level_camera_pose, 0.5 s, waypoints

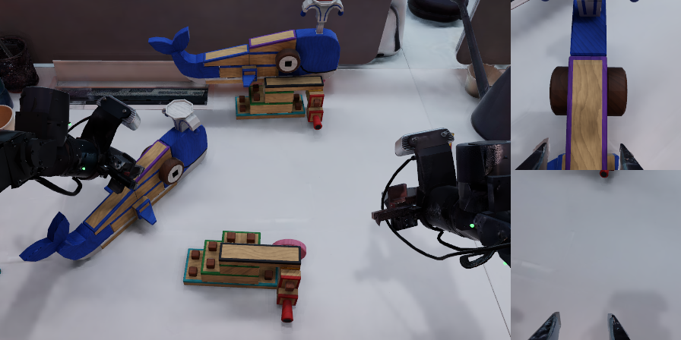R 222 536 400, -27 67 69, 95 7 30, 30. L -210 580 499, 43 71 56, 79 0 -62, 45. Camera 707, 1 77 64, 100 -1 0
R556634350473567569595507530030 L448645375543571556579500438045

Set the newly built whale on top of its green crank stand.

R585635333495582557600500510030 L448645375543571556579500438046
